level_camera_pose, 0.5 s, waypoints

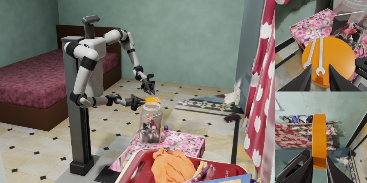R 44 766 1892, 98 2 20, -2 100 0, 20. L 106 726 1949, 36 48 -80, -91 -1 -41, 25. Camera 950, 0 34 94, 100 0 0
R511691723598502520498600500020 L526681737536548420409499459025

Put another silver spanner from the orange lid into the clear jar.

R511691723598502520498600500006 L526687735533548419408497461027
